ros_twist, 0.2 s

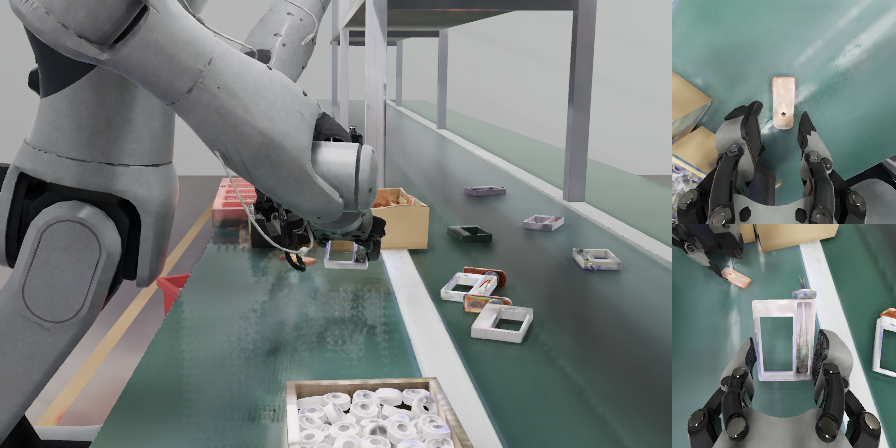R 325 -173 67, 12 87 -48, 99 -14 0, 62. L 243 0 30, 26 -23 -94, -66 -75 0, 34. Camera 282 -1275 309, 2 98 -19, 100 -2 0

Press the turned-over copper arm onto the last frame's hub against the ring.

right_twist: {linear: {x: 0.000, y: 0.000, z: 0.000}, angular: {x: 0.00, y: 0.00, z: 0.00}}
right_gripper: {position: 0.022}
left_twist: {linear: {x: 0.011, y: -0.010, z: -0.049}, angular: {x: -0.01, y: 0.01, z: 0.01}}
left_gripper: {position: 0.034}
